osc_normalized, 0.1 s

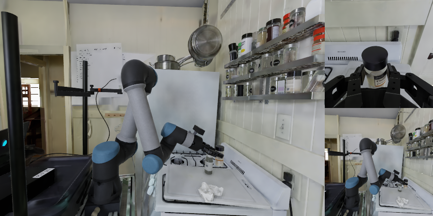R 540 -66 201, 91 -13 -40, -15 -99 -1, 38. Camera 123 -646 461, 21 98 -7, 98 -20 4

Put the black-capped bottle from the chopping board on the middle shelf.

[0.031, -0.044, 0.137, -0.010, -0.042, 0.010, 0.40]
